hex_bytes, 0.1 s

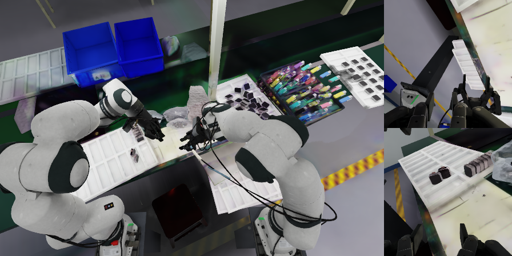R -81 1033 514, -84 53 -10, 4 24 97, 58. L -173 902 488, 55 75 -36, 11 36 93, 30. Camera 1147, -2 86 51, 100 2 0

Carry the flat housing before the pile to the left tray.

7D382C7A77F97D88295907EC81D82380882E81AA8A
